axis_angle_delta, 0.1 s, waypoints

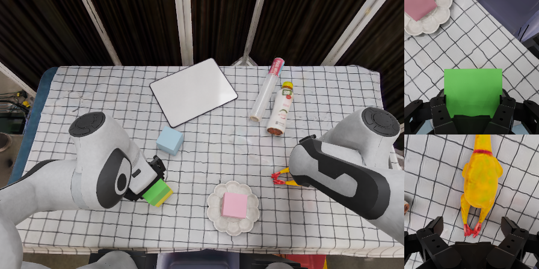R 358 -322 112, 0 0 -100, -94 -34 0, 85. L 258 154 124, -18 -21 -96, -76 65 0, 61. Camera 147 3 839, 37 2 -93, 7 -100 1

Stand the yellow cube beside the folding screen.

right position: 0.1 -3.8 -0.5; rotation: -0.03 -0.12 -0.99 1.1; gripper: 8.5
left position: 0.4 -0.2 -0.3; rotation: -0.42 0.45 0.79 1.0; gripper: 2.1
